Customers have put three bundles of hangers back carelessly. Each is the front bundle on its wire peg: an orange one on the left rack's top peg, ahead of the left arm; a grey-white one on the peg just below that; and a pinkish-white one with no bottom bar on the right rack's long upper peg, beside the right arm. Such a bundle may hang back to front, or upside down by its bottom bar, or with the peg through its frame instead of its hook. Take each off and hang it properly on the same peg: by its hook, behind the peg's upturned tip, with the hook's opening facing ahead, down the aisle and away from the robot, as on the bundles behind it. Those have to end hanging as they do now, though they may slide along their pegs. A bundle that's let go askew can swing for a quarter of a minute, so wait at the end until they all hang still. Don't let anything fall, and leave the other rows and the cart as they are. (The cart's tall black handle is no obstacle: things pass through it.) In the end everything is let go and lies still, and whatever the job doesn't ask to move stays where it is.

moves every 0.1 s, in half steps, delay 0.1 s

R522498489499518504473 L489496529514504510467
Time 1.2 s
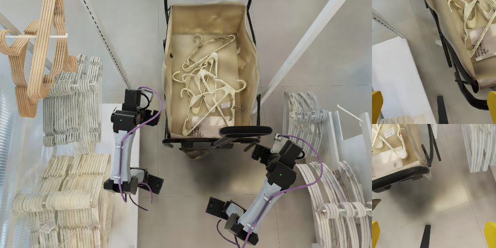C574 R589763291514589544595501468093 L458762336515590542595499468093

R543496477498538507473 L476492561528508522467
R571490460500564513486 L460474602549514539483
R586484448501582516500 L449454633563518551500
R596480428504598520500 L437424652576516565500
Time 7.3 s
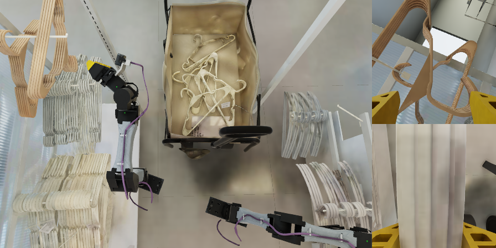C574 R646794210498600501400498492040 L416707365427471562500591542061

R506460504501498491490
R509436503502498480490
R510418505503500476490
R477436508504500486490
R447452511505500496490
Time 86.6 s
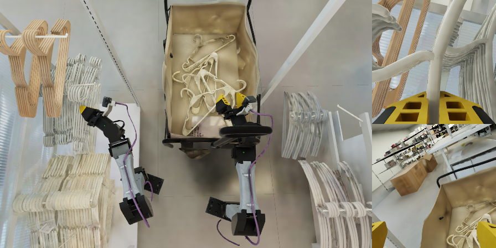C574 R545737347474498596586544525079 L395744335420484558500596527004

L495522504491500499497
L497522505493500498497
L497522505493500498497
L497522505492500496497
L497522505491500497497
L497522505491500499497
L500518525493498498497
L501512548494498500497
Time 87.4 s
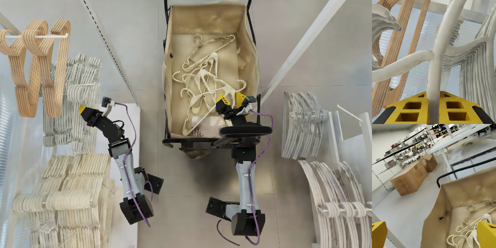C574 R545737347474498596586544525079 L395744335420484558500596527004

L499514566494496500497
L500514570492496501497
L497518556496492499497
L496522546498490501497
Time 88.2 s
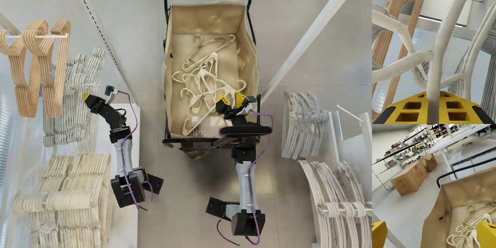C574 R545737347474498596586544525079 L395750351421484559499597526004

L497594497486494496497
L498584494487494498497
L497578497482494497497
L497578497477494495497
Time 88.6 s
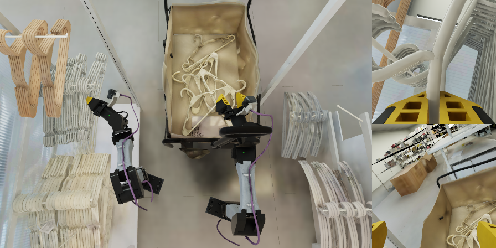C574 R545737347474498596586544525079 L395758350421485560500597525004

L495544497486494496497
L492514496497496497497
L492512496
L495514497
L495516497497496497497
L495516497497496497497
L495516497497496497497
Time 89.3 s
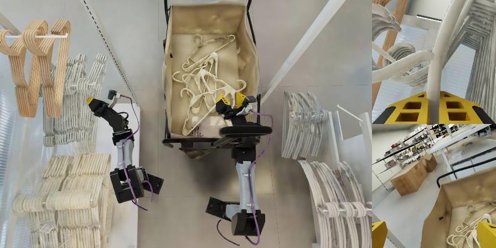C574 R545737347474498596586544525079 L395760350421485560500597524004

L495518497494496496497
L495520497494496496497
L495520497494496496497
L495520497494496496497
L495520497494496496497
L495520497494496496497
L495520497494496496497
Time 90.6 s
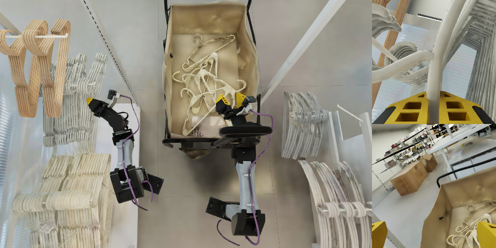C574 R545737347474498596586544525079 L395759350421484559500597526004

L496536506479498494497
L496550506475496494497
L495560504473496494497
L495552504475496496540
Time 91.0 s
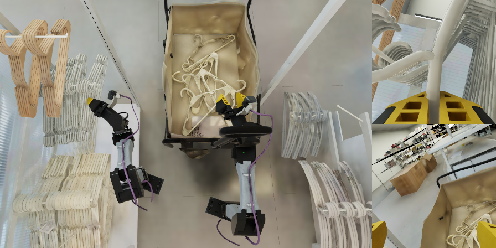C574 R545737347474498596586544525079 L395761350421486559501597523004

L497552503477496495540
L497552503477496495538
L497552503475498496513
L497552505475498496506
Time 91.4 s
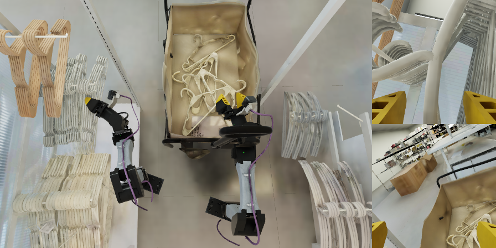C574 R545737347474498596586544525079 L395761350420486559501597523049

L497552505475498496500
L497552505475498496500
L497552505477498495500
L497542505482500496500
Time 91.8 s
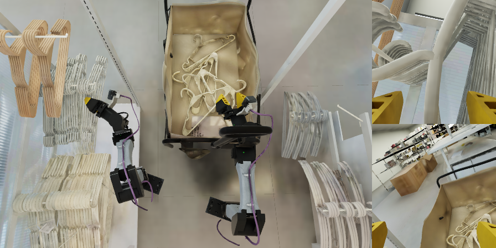C574 R545737347474498596586544525079 L395761350420487559501597523055

L499530504486500496500
L515544489482498497500
L533558472478496499500
L549556458479494501500
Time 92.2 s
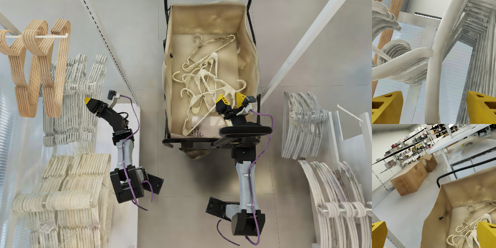C574 R545737347474498596586544525079 L395762349420487558501597523055

L562546452482496502500
L572520463489494504500
L580506473491492503500
L571496504489492504500
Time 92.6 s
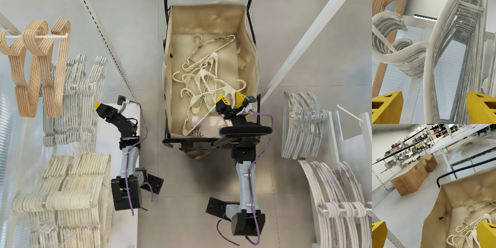C574 R545737347474498596586544525079 L407763345421487560501598522055

L552490525489490504500
L531484530491488503500
L527482531492490503500
L520494516492494503500
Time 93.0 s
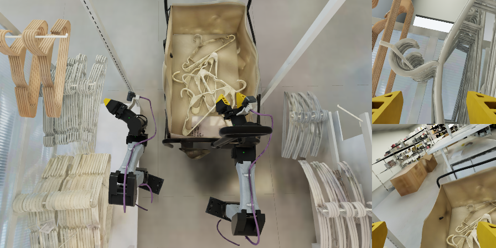C574 R545737347474498596586544525079 L416760348421486559500597523055

L509506509491494503500
L501506504492498503500
L501502504496502501500
L502502506
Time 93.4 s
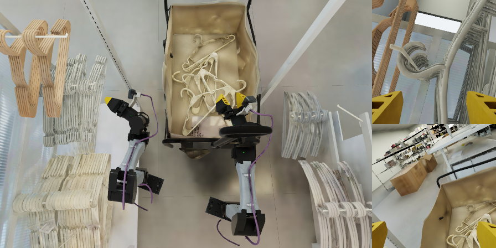C574 R545737347474498596586544525079 L417757349419485557500597525055

L504502505
L504502507494504502500
L506502506494504502500
L504502507494504502500
L506502506494504502500
L504502507494504502500
L506502506494504502500
L506502506494504502500
L506502506494504502500
L504502507494504502500
L504502505494504502500
L504502505494504502500
L506504506494504502500
L507504508494504502500
L505506509494504502500
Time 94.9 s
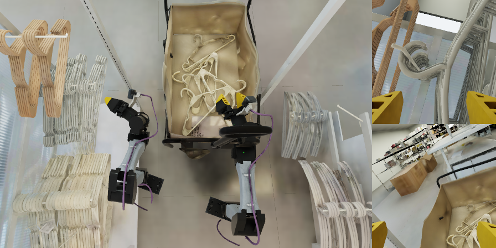C574 R545737347474498596586544525079 L417756349419485557500597526055

L504506507494502502500
L504506507494502502500
L504506507492504503500
L503506508494502502500
L504506507494502502500
L505506509494504502500
L504506507494502502500
L504506507494502502500
L504506507494504502500
L503506508494502502500
L503506508494502502500
L504506507494504502500
L505506509494504502500
L505506509494504502500
L505506509494504502500
L505506509492504503500
L505506509494504502500
L505506509494504502500
L505506509494504502500
L505506509494504502500
L505506509492504503500
L504506507492502503500
L504506507494502502500
L504506507494502502500
L502506506494502502500
L502506506494502502500
L502506506494502502500
L504506505494502502500
L504506505494502502500
L502506506494502502500
L502506506494502502500
L502506506494502502500
L504506505
L502504506
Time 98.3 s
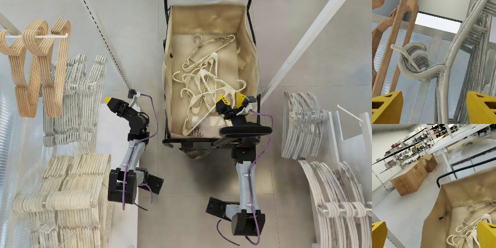C574 R545737347474498596586544525079 L417757349419485557500597525055

L502504506
L502504506
L504504505
L504504505
L503504503
L501504504
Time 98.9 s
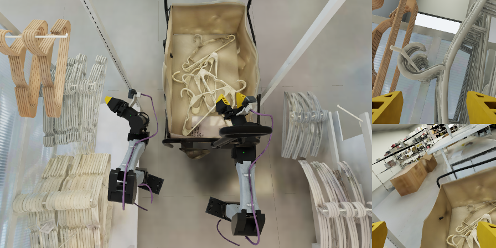C574 R545737347474498596586544525079 L417757349419485557500597525055

L501504502
L501504502
L501504502
L501504504
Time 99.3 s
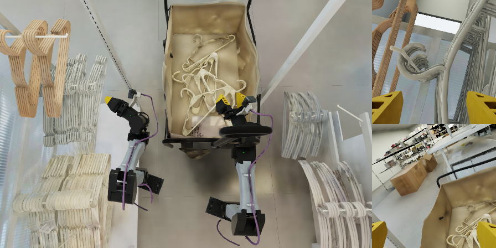C574 R545737347474498596586544524079 L418757349419485557500597525055

L501504504
L503504503
L503504503
L501504502
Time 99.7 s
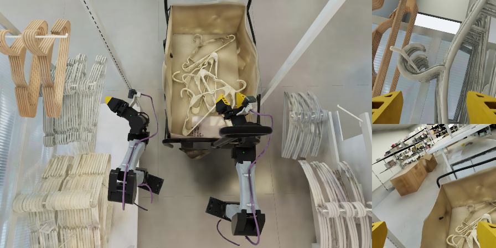C574 R545737347474498596586544524079 L418757349419485557500597525055

hold
L501504502
L503504501
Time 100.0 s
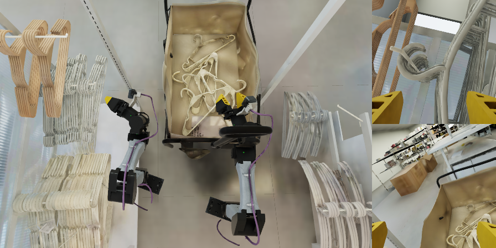C574 R545737347474498596586544524079 L418757349419485557500597525055

done
